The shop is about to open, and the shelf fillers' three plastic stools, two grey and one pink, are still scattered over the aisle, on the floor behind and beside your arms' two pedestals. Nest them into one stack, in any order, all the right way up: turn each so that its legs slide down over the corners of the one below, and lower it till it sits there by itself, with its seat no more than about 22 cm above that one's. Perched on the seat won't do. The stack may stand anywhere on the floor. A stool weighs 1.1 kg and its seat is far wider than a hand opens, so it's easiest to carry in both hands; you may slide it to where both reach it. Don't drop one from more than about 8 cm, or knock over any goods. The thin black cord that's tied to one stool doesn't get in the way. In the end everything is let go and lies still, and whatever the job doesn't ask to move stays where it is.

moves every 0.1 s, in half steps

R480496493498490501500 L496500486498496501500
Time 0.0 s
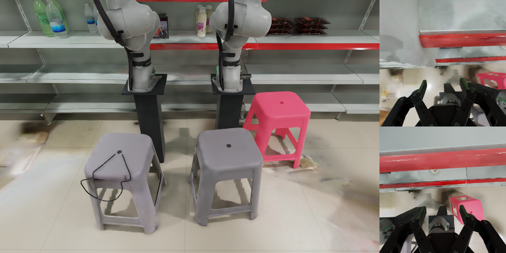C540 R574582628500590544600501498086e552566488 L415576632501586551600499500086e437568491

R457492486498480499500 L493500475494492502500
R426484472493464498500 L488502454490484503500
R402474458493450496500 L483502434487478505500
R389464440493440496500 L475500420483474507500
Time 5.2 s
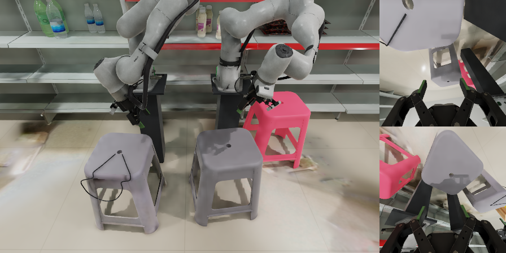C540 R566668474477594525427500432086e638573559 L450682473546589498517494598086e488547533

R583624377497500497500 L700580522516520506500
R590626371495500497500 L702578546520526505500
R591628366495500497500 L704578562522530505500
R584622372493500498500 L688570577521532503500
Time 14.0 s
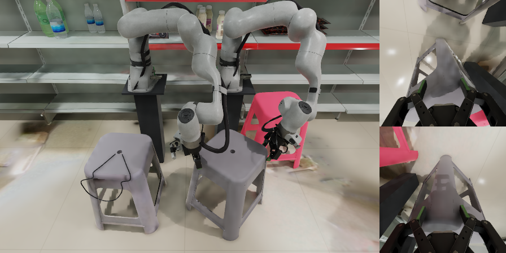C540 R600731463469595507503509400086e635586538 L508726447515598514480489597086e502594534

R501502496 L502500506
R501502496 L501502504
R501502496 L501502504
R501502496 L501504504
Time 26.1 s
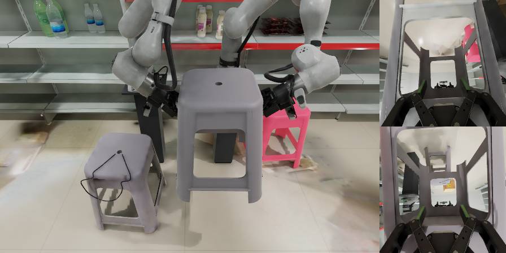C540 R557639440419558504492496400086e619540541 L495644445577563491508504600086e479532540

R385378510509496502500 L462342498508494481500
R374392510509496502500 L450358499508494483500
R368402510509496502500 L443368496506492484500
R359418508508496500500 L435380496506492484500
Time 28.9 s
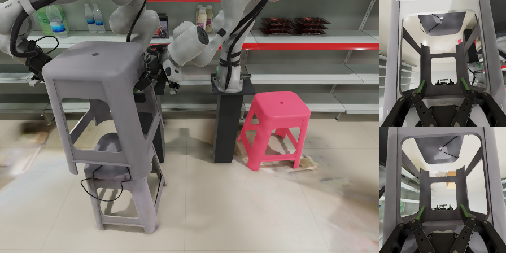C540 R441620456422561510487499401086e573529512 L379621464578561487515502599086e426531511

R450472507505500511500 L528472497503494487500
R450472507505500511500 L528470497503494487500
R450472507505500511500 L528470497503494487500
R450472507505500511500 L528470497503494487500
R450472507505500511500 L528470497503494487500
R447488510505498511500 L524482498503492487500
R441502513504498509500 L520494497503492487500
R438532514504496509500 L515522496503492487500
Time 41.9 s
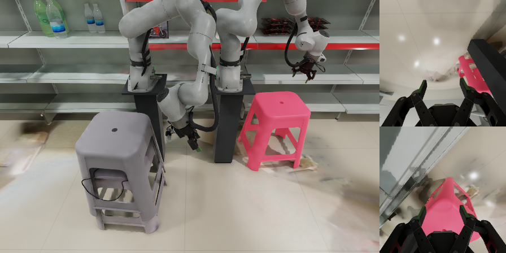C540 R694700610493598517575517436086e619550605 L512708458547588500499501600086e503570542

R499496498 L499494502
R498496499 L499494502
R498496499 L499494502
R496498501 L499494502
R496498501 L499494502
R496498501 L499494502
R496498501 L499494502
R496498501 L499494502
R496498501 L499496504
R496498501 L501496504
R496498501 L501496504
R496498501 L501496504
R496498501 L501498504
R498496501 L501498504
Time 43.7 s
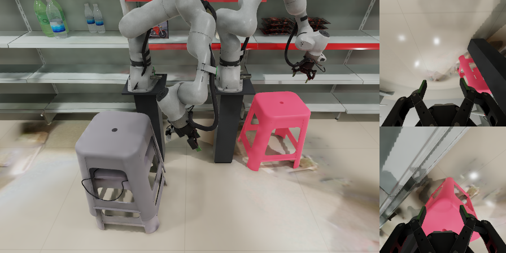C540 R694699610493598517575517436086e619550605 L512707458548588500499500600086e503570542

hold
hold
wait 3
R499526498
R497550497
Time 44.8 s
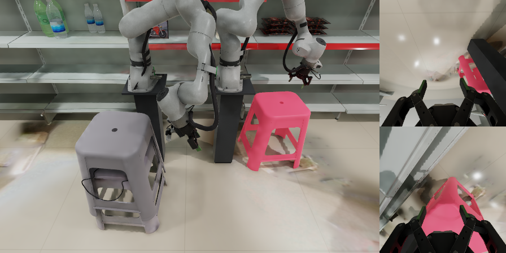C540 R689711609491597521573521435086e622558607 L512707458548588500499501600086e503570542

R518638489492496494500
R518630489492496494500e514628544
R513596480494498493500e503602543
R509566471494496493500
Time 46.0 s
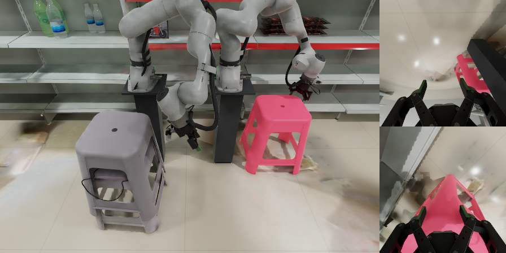C540 R690728590492598517567518428086e625576611 L512707458548588500498501600086e503570542

R529522399486518504500e512556497
R529522397486518504500e513558495
R528522395485518504500
R529522397485518504500
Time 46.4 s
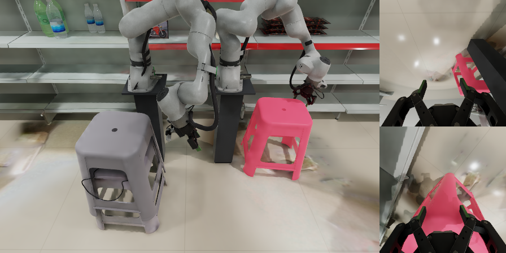C540 R692729577492599515560517422086e627579609 L512707458548588500498501600086e503570542

R526522410486516504500
R523522424486514504500
R521520445488508503500
R517518462488504503500
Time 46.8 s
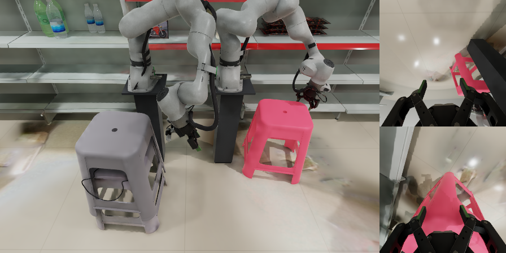C540 R693729569492599514554516418086e629581606 L512707458548588500498501600086e503570542

R516518473490502503500
R515516478490500501500
R515516478490500501500
R515516478490500501500
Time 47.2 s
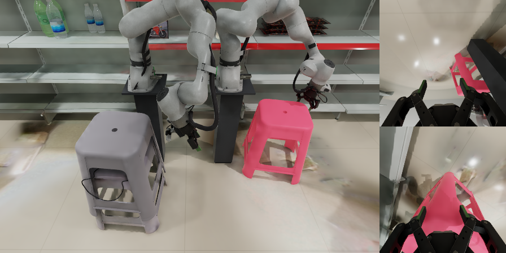C540 R694730569492599513554516417086e629582606 L512707458548588500498501600086e503570542

R513514478490500503500
R508512481490500503500
R503510487494498502500
R498506492
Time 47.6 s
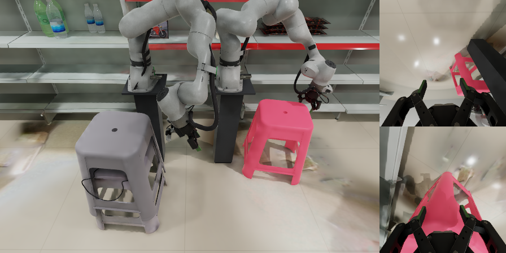C540 R696731566491599510553513417086e630585606 L512707458548588500498501600086e503570542

R495502497
R493500498
R494500500
R494500500
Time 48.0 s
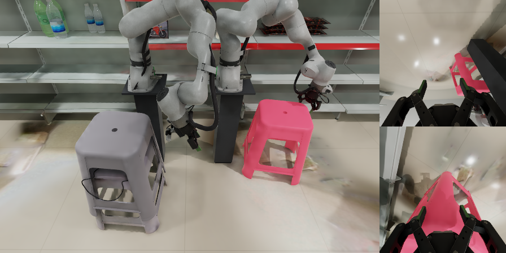C540 R696732566491599509554513417086e629586606 L512707458548588500498500600086e503570542

R496498499
R496498499
R496498501
R496498501
R496496501
R499498480498506501500 L500502500
R500498459497510503500 L500504500
R501498417495518503500 L502504499
R504500383493524506500 L502506499
R501502361494528508500 L504508499
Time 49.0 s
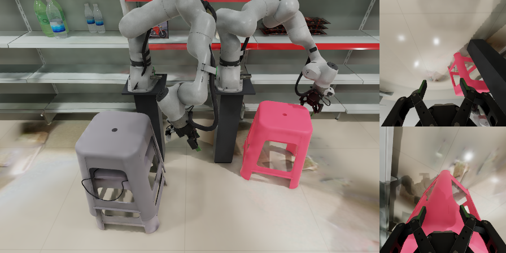C540 R695731554489599506546510412086e631588603 L511707458547588501498500600086e503570542

R501504355494530510500 L506508498
R500504357496530509500 L506510498
R499506364496530509500 L508510498
R493508370496530509500 L510512497
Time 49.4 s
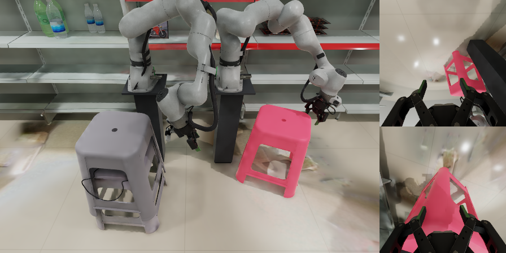C540 R692731532485599504532508406086e635591593 L511708459547588501498500600086e503570542

R487510371494530510500e524524411 L511512495
R481510371496530509500e523522407 L511514495
R477510372496530509500 L512514497499500496500
R470510371500530506500 L514514496
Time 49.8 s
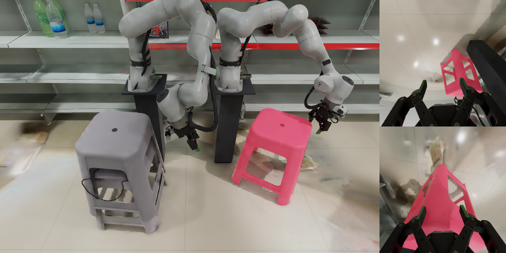C540 R687732511480598503517506402086e638594581 L511708459547588501498500600086e504571542

R466508372499530504500 L513514495
R461506374501530504500e508510399 L513514493
R456506379501530502500e506506395 L514514492
R453504382504530501500 L514514492
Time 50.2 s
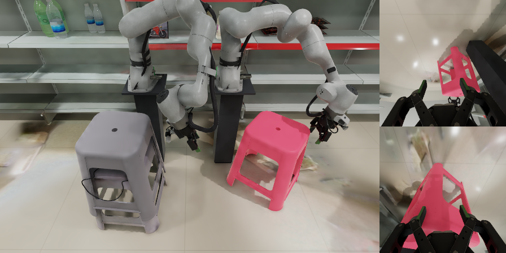C540 R678732491478597503502504400086e640597568 L511709459547588502497499600086e504572542

R452504387505532497500 L514514492498502494500
R447504392505532497500 L514514492498502494500
R444504397505532497500 L514514490498502494500
R443502399505532497500e484496399 L514514490497502495500
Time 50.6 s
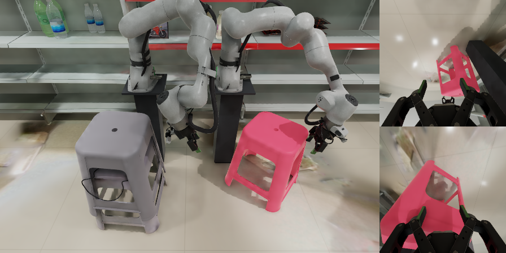C540 R665733473478597507486504401086e639597555 L511711459547588503497499600086e504573541

R444500399503532495500e479496398 L516514490497502495500
R444498403505532495500 L516514492497502495500
R442498406504532493500 L516514492497504495500
R439498410504532493500 L516514490496504493500
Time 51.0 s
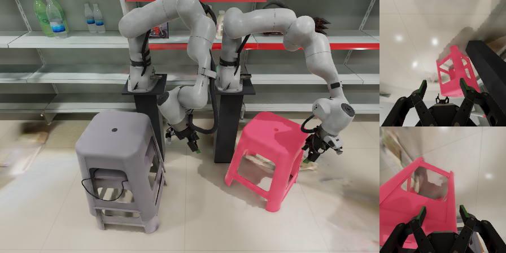C540 R651733457478597510471503404086e636598542 L511712459547588503497498600086e504573541

R434498414504532493500 L516514490496504493500
R431500417502532493500e461492407 L515514488496502493500
R426498416502532493500e457492408 L516514490497502495500
R423498419502532493500 L516512490495502495500
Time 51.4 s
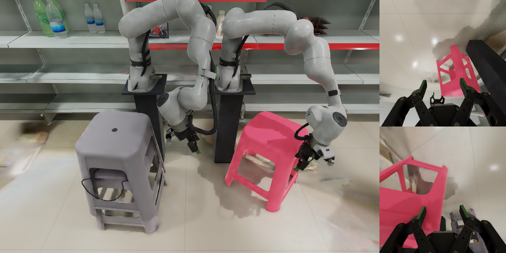C540 R634733444479597513457503410086e631598530 L512713459548588503497498600086e504574541

R423496421502532491500 L516512490494502493500
R420496424501532489500 L516514490494502493500
R417498429502532491500 L516514490497502495500
R426498439502530491500 L514514490497502495500
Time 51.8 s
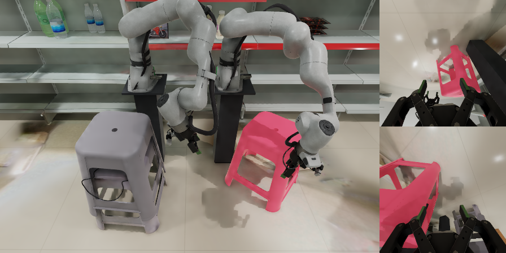C540 R616733433482597516444504417086e624598519 L512714459548588503497498600086e504575541

R436498446502528491500e447490431 L516512490497502495500
R444498453500526492500e449488439 L516512490497502495500
R451498457500524492500 L516510490497502495500
R462494458500520492500 L516510490496502493500
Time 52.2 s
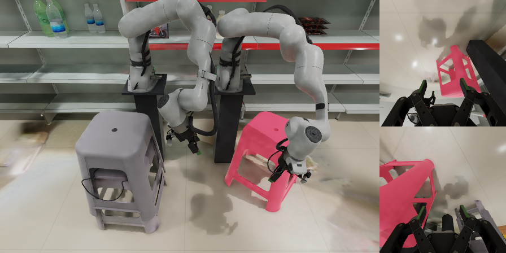C540 R602734428484597519435504424086e618598511 L512714459548588503497498600086e504576540

R468490457498516492500 L514510490496502493500
R517486461499496496500 L514510490494502493500
R561482463501476502500 L514508490495502495500
R596480471500460506500e503500503 L514506490495502495500
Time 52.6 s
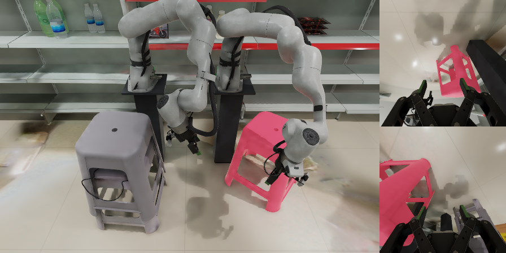C540 R599732423481597518437502422086e616599509 L512715459549587503497498600086e504576540

R610480477500450508500e512502513 L514506490495502495500
R593484523503450512500 L514506490495502495500
R572486562505450511500 L510506491
R550488596505450513500 L506506492
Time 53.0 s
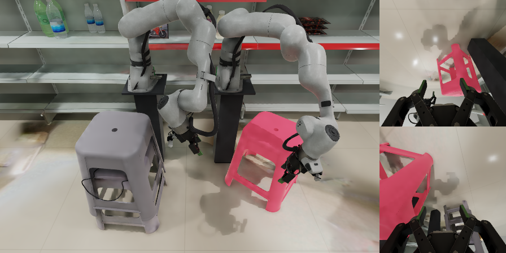C540 R611731427468594514459500409086e621599515 L514715459551586502497500600086e504576540

R537484618506448515500 L502504493
R531478633507448517500 L498502494
R530470639508450516500e567428615
R529468625507456513500e554428602
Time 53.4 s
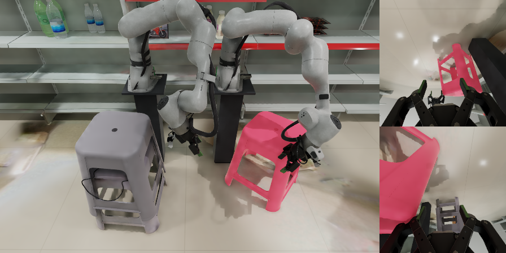C540 R614731443454589506482497402086e631597530 L514716458551586501498500600086e503577539

R500500500500500500500
R500500500500500500500
R504504493501506496500
R512504497501504496500
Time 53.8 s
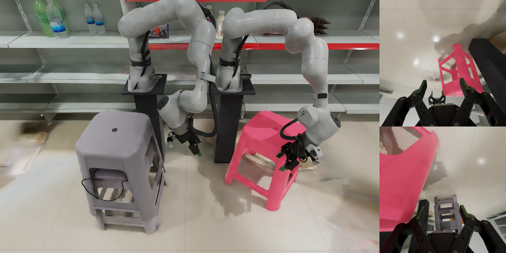C540 R612730443451587504485496401086e632597532 L514716458550586500498501600086e503577539

R520504499500502494500
R525504502500502494500
R525504500500502494500
R525504500500502494500
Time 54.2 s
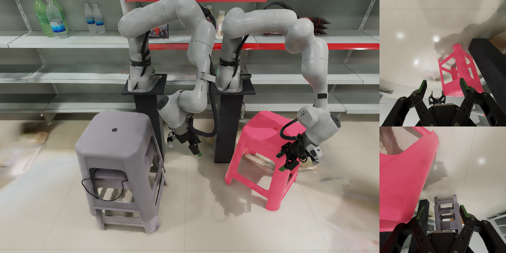C540 R612730444451587504484496401086e632597531 L514716458550586500498501600086e503577539

R522502498500502494500
R516502498500502494500
R510500499
R506500500
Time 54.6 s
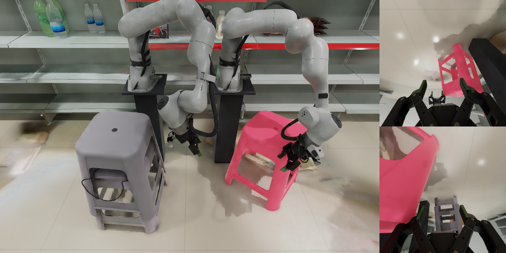C540 R614731443452588504484496401086e632596531 L514716458550586500498501600086e503577539

R505498503
R503498503
hold
hold
